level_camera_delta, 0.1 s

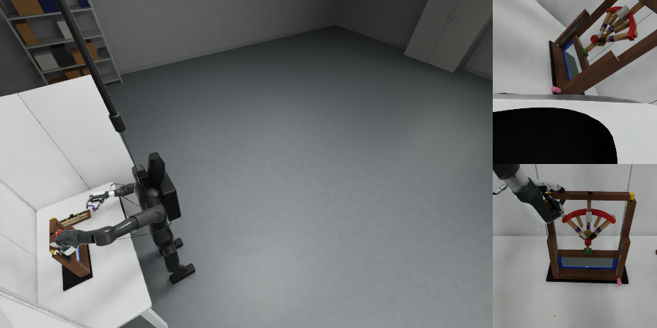R -1160 1528 1023, -2 26 -96, -67 -72 -18, 44, tips -61 120 175, -55 187 167, -41 122 106, -58 127 97, -85 124 93. L -1123 1332 638, -96 4 26, 2 100 -5, 17, tips -6 134 183, -6 171 179, 5 124 115, 24 130 113, 45 130 116. Camera 1692, 0 72 70, 100 0 0

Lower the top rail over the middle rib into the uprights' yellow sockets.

R500500500500500500506i500499500 L500502498499499500483t500499500i500500500
